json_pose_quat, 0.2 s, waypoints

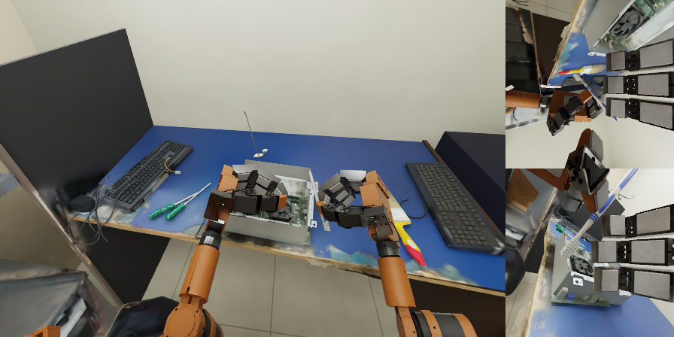R 514 -178 219, 14 88 -45, -81 36 46, 12, tips -133 -61 123, -122 -83 116, -88 -100 114, -67 -125 102. L 468 -68 280, -24 -96 -17, 76 -7 -65, 39, tips -135 62 127, -135 107 127, -108 132 126, -84 156 114. Base. Camera 82 -3 679, 78 0 -62, -1 -100 -1
{"right": {"position": [0.514, -0.178, 0.219], "rotation": [0.291, -0.360, 0.772, 0.436], "gripper": 0.012, "thumb": [-0.133, -0.061, 0.123], "index": [-0.122, -0.083, 0.116], "middle": [-0.088, -0.100, 0.114], "ring": [-0.067, -0.125, 0.102]}, "left": {"position": [0.468, -0.068, 0.280], "rotation": [0.193, 0.401, 0.653, -0.613], "gripper": 0.039, "thumb": [-0.135, 0.062, 0.127], "index": [-0.135, 0.107, 0.127], "middle": [-0.108, 0.132, 0.126], "ring": [-0.084, 0.156, 0.114]}, "base": [0.000, 0.000, 0.000]}

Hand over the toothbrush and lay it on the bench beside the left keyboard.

{"right": {"position": [0.480, -0.144, 0.207], "rotation": [0.323, -0.293, 0.756, 0.488], "thumb": [-0.133, -0.061, 0.124], "index": [-0.121, -0.082, 0.116], "middle": [-0.087, -0.100, 0.114]}, "left": {"rotation": [0.192, 0.402, 0.653, -0.612], "gripper": 0.038, "index": [-0.134, 0.107, 0.127], "middle": [-0.108, 0.131, 0.126], "ring": [-0.084, 0.155, 0.114]}, "base": [0.000, 0.000, -0.001]}
